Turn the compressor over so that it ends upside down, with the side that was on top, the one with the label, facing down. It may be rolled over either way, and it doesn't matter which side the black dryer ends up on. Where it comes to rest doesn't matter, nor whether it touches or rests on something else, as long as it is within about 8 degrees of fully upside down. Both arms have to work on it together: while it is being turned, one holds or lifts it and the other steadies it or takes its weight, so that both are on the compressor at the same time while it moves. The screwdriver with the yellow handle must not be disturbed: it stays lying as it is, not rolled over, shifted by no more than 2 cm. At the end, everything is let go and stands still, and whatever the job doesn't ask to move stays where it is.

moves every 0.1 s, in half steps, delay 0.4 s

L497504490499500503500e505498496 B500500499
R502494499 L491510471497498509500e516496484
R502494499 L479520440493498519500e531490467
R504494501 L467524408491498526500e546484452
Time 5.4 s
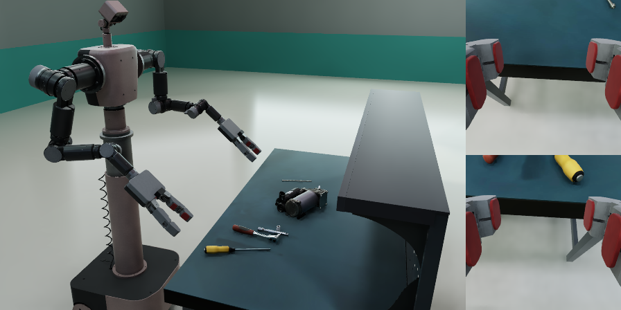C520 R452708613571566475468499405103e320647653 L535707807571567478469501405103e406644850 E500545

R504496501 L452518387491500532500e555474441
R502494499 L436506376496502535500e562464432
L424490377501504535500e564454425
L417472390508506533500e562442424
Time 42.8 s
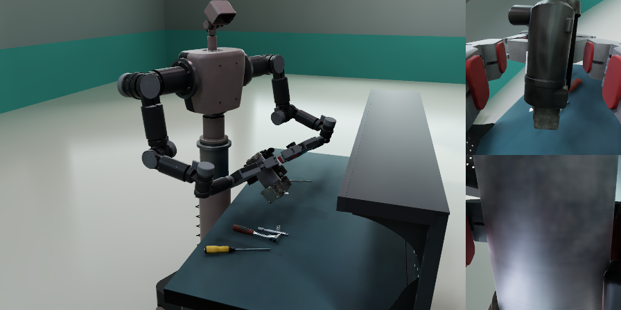C520 R543669674567503574440561551017e426642624 L548665679433500425445568549100e576640790 E500545

R503494500
R503496500
R501496501
R500496500
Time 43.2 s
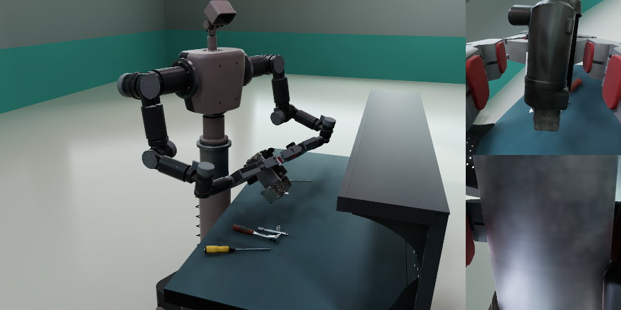C520 R543669674567503574440561551017e426642624 L548665679433500425445567549100e576640790 E500545

R500494500
R501494501
R503494500
R503496500
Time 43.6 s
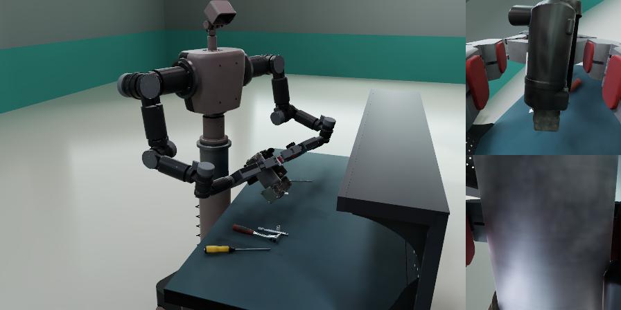C520 R543669674567503575440561551017e426642624 L548665679433500425444567549100e575640790 E500545

R501496501
R501496501
R500494500
R500494500 L492500491500500500471
R503496500 L485500481500500500471
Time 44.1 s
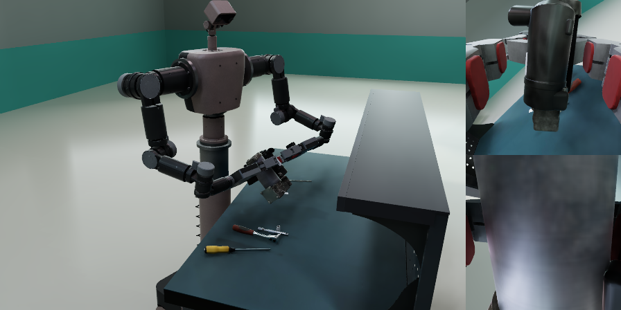C520 R543669674567503574440561551017e426642624 L548665679433500425444567549100e575640789 E500545

R501496501 L488498484
R501494501 L493502495500500500490
R501494501 L499500499500500500488
R501496501501500499490 L500500500501500501500
R501496499503500500490 L500498500504500504496
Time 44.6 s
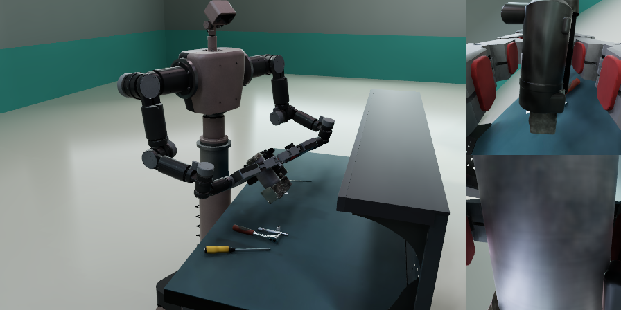C520 R543669674567503574440561552017e426642624 L545666677433501426445567550071e574640789 E500545

R501494499514500512490 L500500500514500515500
R501496501520500522490 L501500499523500525507
R501498499533500535491 L500500500537500540500
R500496500543500547491 L500498500545500551505
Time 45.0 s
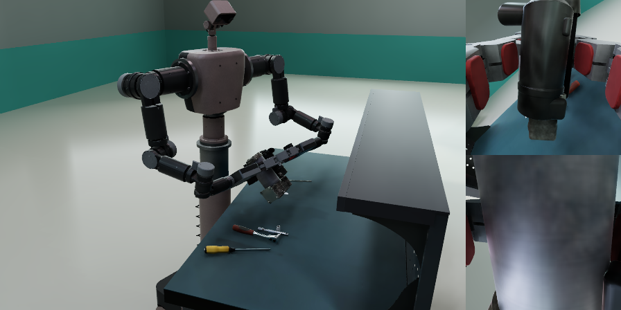C520 R543669674567503574439559553016e426642624 L544666676433500426444565551056e574641789 E500545

R500496500553500557491 L500500500555500563506
R501496501561500566491 L500500500562500570500
R503496500562500570491 L500500500564500572508e500500500
R500496500562500570491 L500500500565500573500e499500501
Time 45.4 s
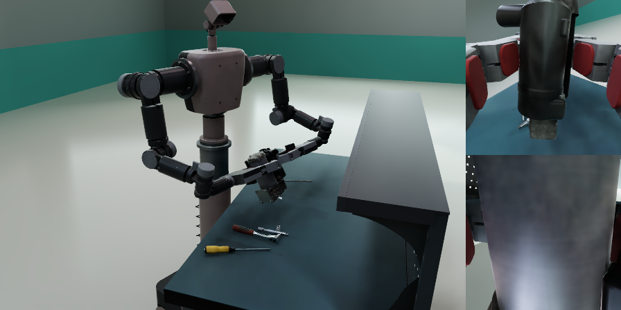C520 R543669674567502575427524564016e426642623 L545666676433500426430532563054e575640789 E500545

R500496500565500571491 L500500500566500575505
R501496499566500572491 L499500501566500575505
R501496499565500571491e499498493 L499500501565500573500
R500496500562500570491e497498494 L499502501564500572505
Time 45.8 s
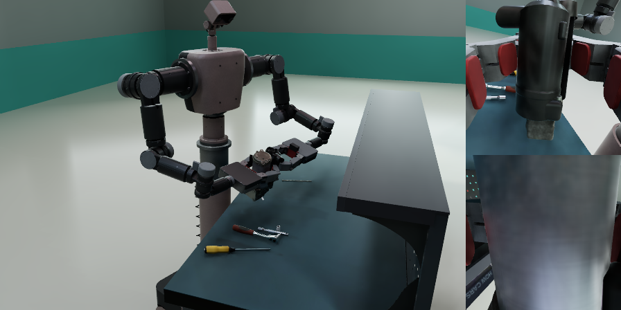C520 R543669675566502575435454560016e425641620 L545667675434500425431460561052e577640791 E500545

R503496500554500562491 L499500501554502562506
R501496499547500551492 L499500501546502553500e501498499
R501496499538502541500 L500500500538500541500e497502500
R500500500500500500500 L500500500500500500500
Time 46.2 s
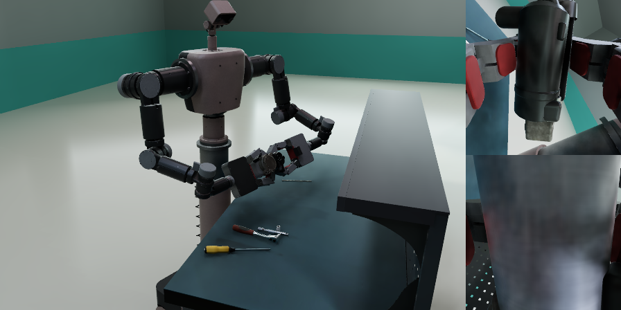C520 R543668675566502575476406524014e425640617 L546667675434500425470408526053e578639792 E500545

R500500500500500500500 L500500500500500500511 B500500500
R506490500515502513500 L500506500512500510500
R501492499508500506498 L503486494508498512513
R501496501 L501496499 B500500506
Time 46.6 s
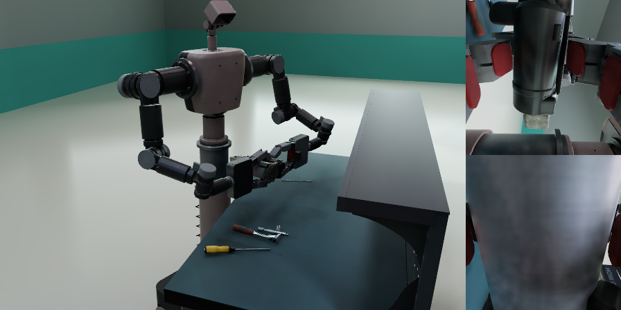C520 R543669675567502575493401509009e424640616 L545668677433501426491401507057e579638793 E500545

B500500507
R501496501 L501498499500500500505 B500500506
R500496500
L500498500500500503505
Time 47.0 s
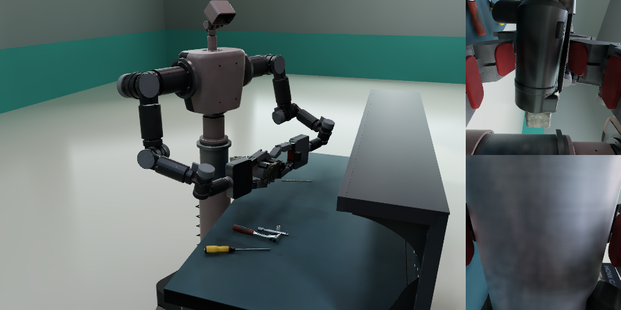C520 R542670674567502574500400503009e424640616 L544670676433502426496400501054e580639792 E500545

L500498500500500500505
hold
hold
R503492500510500510498 L501496501507500510500
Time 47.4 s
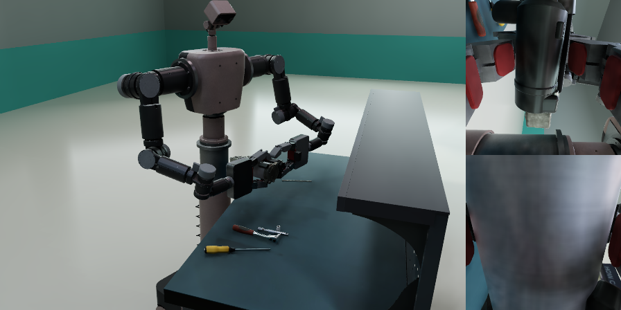C520 R542670675567502574500400503008e424640616 L544669677433501426497400501053e579639793 E500545

R504486502520500522498 L503494503513500520500
R503490500514500515498 L501496501508500512522
L500498500501500501520
L499500501500500497532
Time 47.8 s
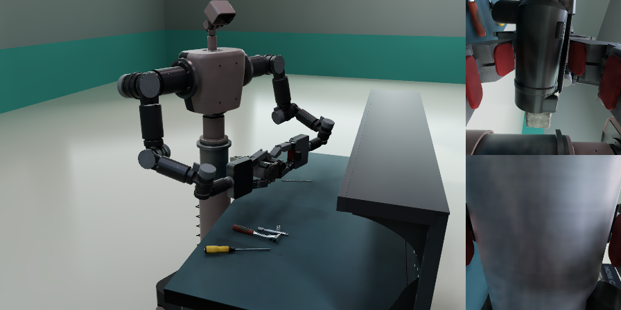C520 R543670675567502574504400500008e424639616 L545669677433501425500400499052e580638793 E500545

L499502501500500497525
R497498497 L507502510499500499509
R493498493 L516500518
R493498493 L518500522
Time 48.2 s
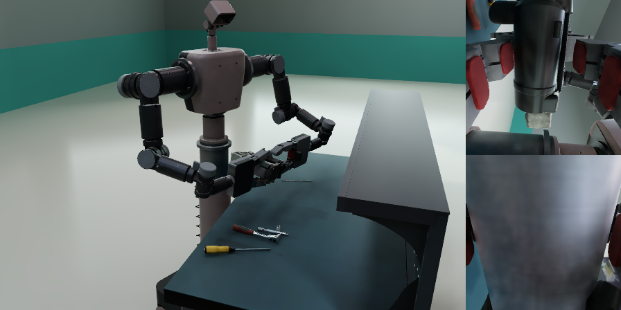C520 R543669675567502574510401494008e424639615 L545667676434499425505400496086e580638793 E500545

R493500493 L519500521
R495500491 L519502521
R495498491 L522500521
R495498494 L518500519
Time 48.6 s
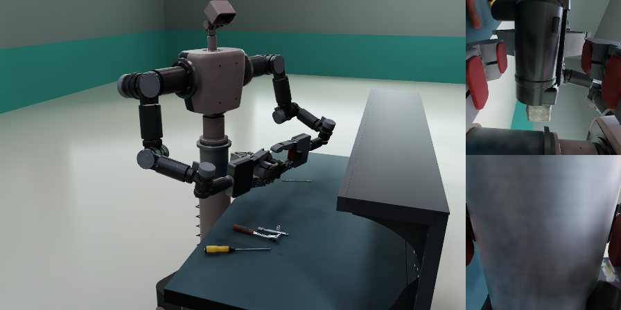C520 R542669674567503574510401495008e423639615 L546667680433499426505400496097e581638793 E500545

R496510496493496504498 L516500518
R499522496484492509498 L516500518
R500516497487494507498 L511500512
R500514497488496505498 L512498513
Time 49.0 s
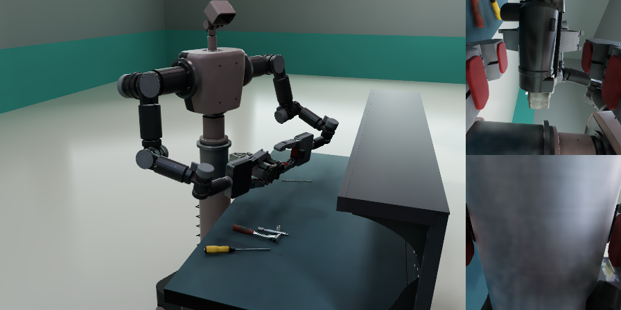C520 R541669672567502574510401495009e423638613 L550667684433499426505400496096e583636795 E500545

R500522497487496507498 L518496519
R500526497487494507498 L519496521
R500526497487494507498 L519496521
R503516497491496505498 L514498515
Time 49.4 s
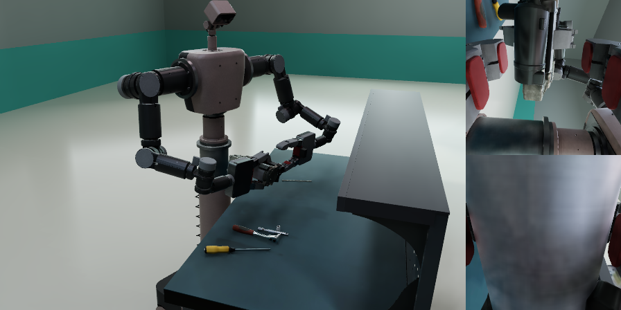C520 R540673671563513576515401504009e424636610 L553667687433499426505400496096e585635796 E500545

R501514499491496505498 L512494513
R501518499488496508498 L513490517
R501522499487494507498 L518490519
R501524499487494507498 L518490519
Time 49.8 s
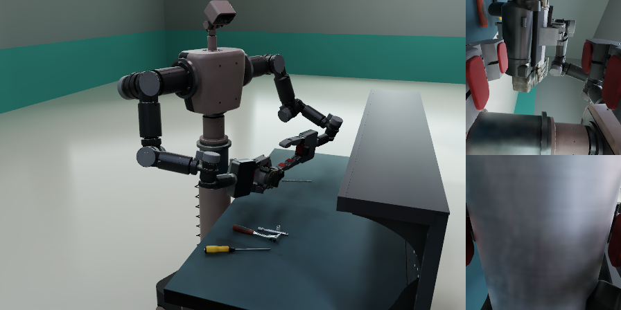C520 R540678671559523577519403514009e426634606 L557666691433499426505400496096e586634797 E500545

R503518497488496505498 L515492516
R504518499488496505498 L512486513
R504522499488496505498 L511480515
R503522500487494507498 L511478515
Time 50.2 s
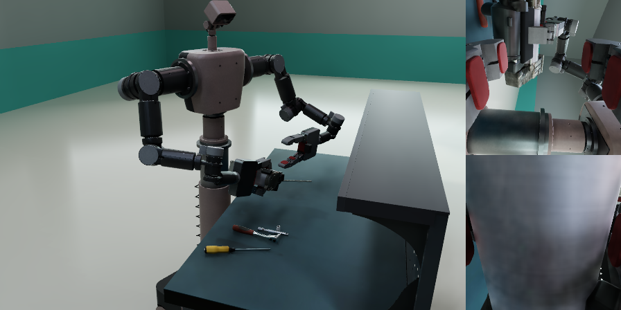C520 R540683670555533577523406524009e428631604 L560664694433499426505400497096e588632799 E500545

R503522500487494507498 L511480515
R504518499488496505498 L510484510
R506518500490496507498 L504482507e494502508
R504522502487496507498 L501476504e491502511
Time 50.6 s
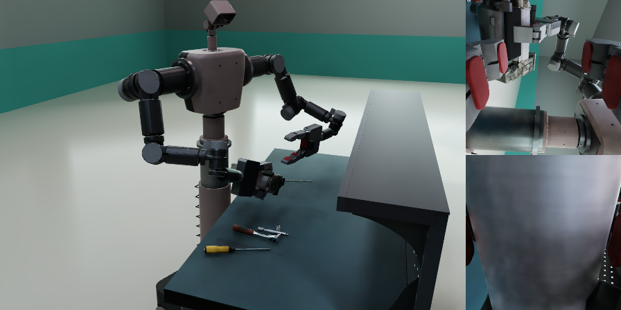C520 R540688670550542576527409533009e432629602 L563660697433499426505400497096e589631802 E500545

R507524502487496507498 L503474503
R506524500487494507498 L501474504
R506516500490496504498 L501482504
R506514503490496504498e522500515 L499494501
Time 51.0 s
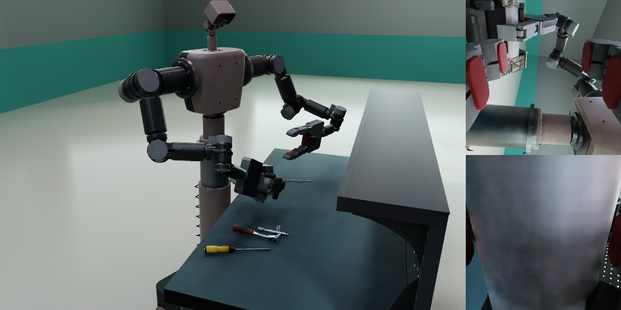C520 R541692670545551573530414542009e437626601 L564654699433499425506400497096e589630805 E500545

R506520503490496507498e529500520
R510518505490496507498
R510516505490496504498
R507514505490496504498
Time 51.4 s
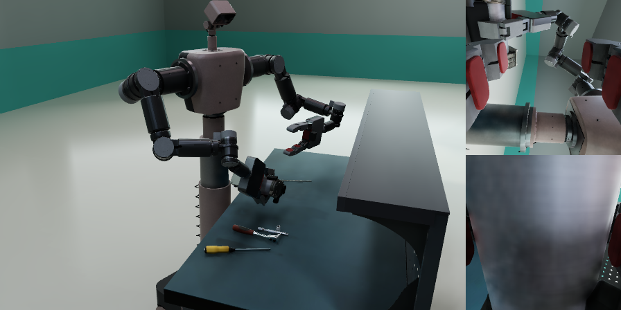C520 R542697670540559570532419550009e442624602 L565651699433499425505400497096e588630807 E500545

R504514504493496504498
R506512503493496504498e519504523
R507510502493498504498e517508525
R508506506494498503498
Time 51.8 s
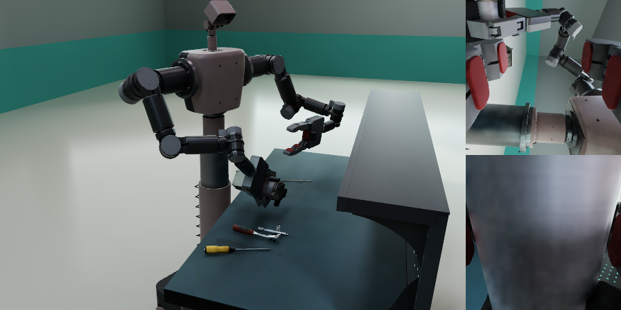C520 R543701671536566566533425557009e447623605 L565651699433499425505400497096e588630807 E500545

R505506506496498501498
R504508502496498501498
R504508502494498503498
R504506502e513502520
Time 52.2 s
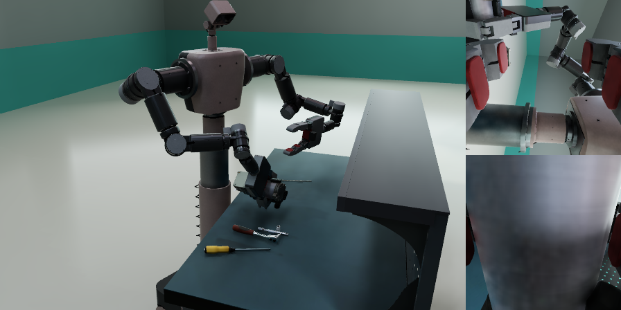C520 R544703671532570564534429561009e451623608 L565651699433499425505400497096e588630807 E500545

R504504502496498501498e509506522
R504502502
R503502503
R504502502
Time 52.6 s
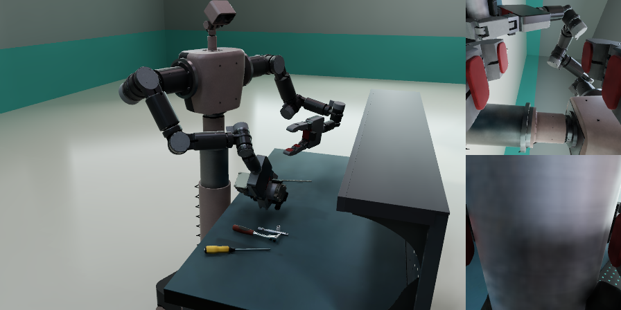C520 R544705671530573562534431564009e454622610 L565651699433499425505400497096e588630807 E500545

R504504502499500501498
R504504502
R503502500497498500498
R501502501
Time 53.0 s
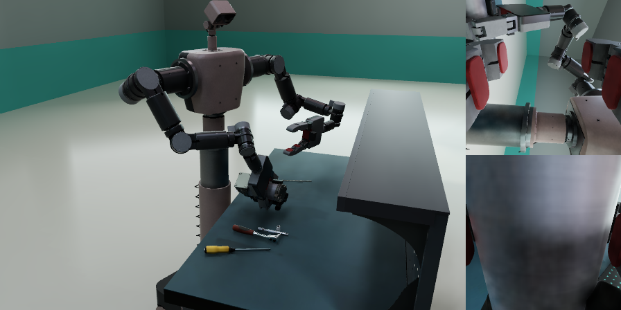C520 R544706672529574561535432565009e455623612 L565651699433499425505400497096e588630807 E500545

R504502502e505506514
R504504502e505506517
R503502503
R501502501
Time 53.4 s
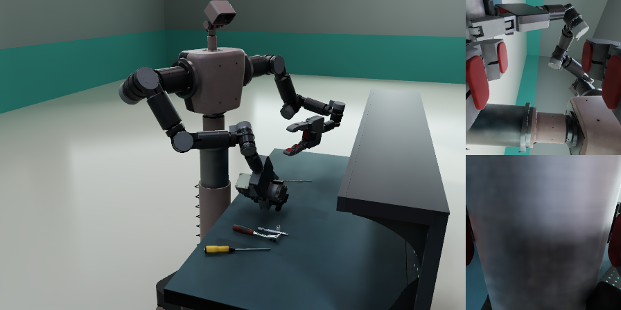C520 R545707672528575560535434566009e456622613 L565651699433499425505400497096e588630807 E500545

R503502500
R503504500
hold
R503500500499500501540
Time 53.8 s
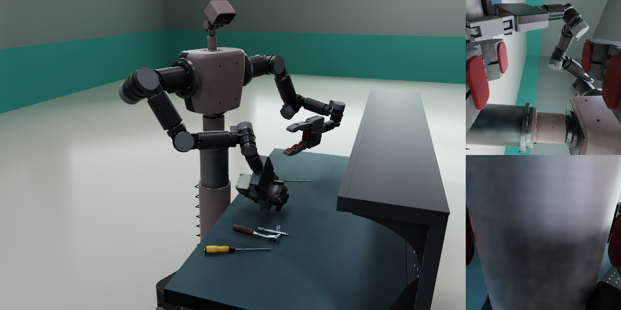C520 R545708672528575560534434567009e457623615 L565651699433499425505400497096e588630807 E500545

R503498500499500501540
R503496500499500499540
R500500500499498499533
R501500499501498499538
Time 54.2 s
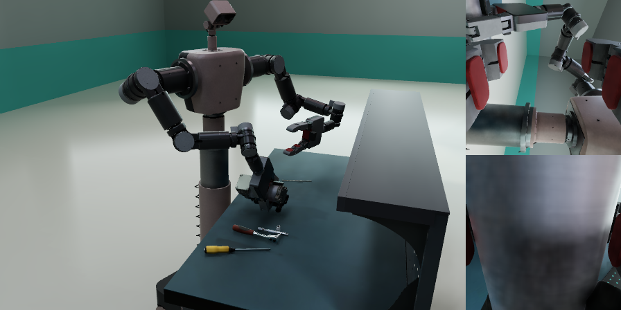C520 R545709672528575560535434567013e457623615 L565651699433499425505400497096e588630807 E500545

R500500500500500500507
hold
hold
R499502499500500500507
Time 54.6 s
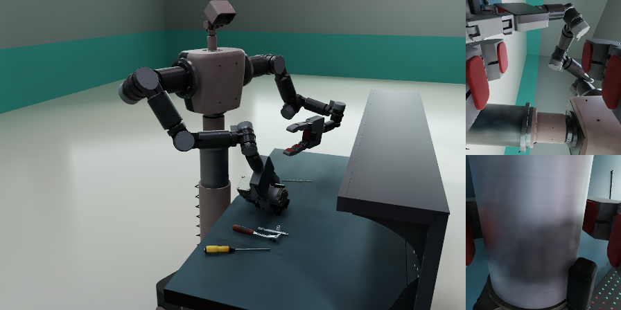C520 R546708672528575560535434566089e457623616 L565651699433499426505400497096e588630807 E500545

hold
hold
hold
hold
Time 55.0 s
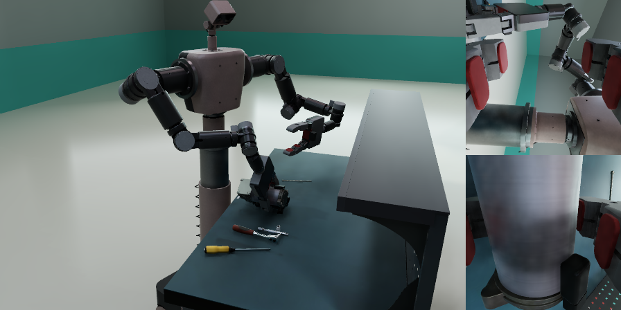C520 R546708673528575560535434567082e457623616 L565651699433499426505400497096e588630807 E500545

hold
R500500500500500500506
hold
hold
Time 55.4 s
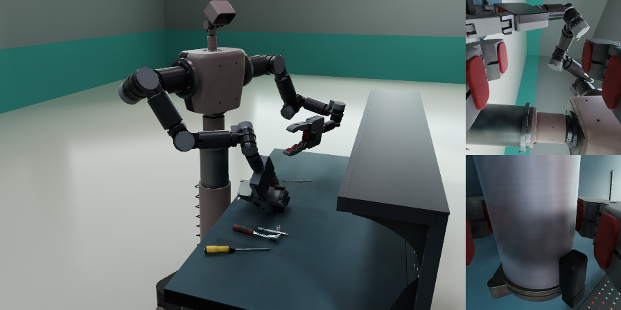C520 R546708672528575559535434567081e457623616 L565651699433499426505400497096e588630807 E500545

R500498500500500500507
hold
hold
hold
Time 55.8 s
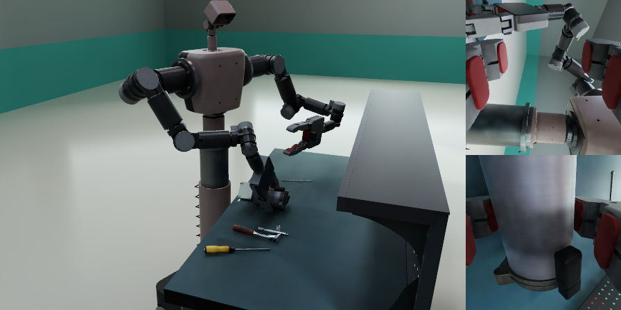C520 R546708672528575559535434567086e457623616 L565651699433499426505400497096e588630807 E500545

R501500501500500500506
hold
hold
R500500500500500500505
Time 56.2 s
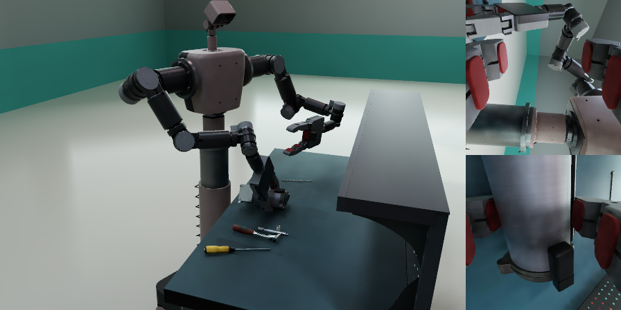C520 R546708672528575559535434567086e457623616 L565651699433499426505400497096e588630807 E500545

hold
hold
hold
hold
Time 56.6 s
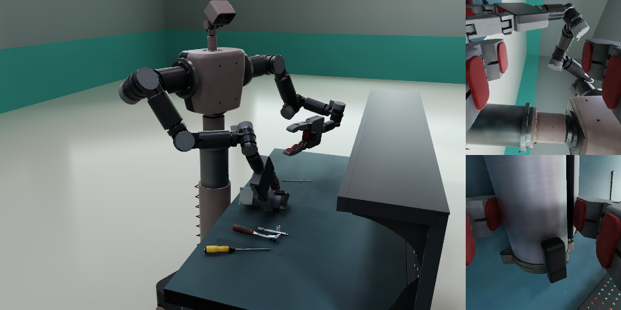C520 R546708672528575559535434567086e457623616 L565651699433499426505400497096e588630807 E500545

hold
hold
hold
hold
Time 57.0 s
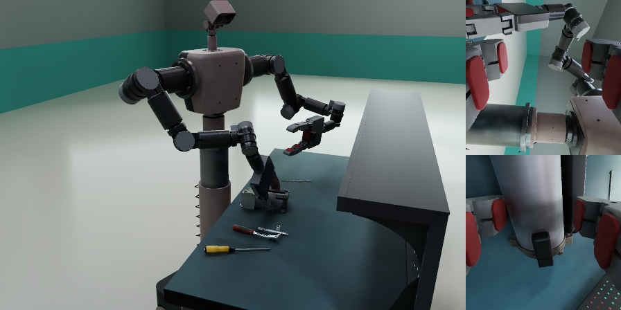C520 R546708673529575560535434567084e457623616 L565651699433499426505400497096e588630807 E500545

hold
hold
hold
hold
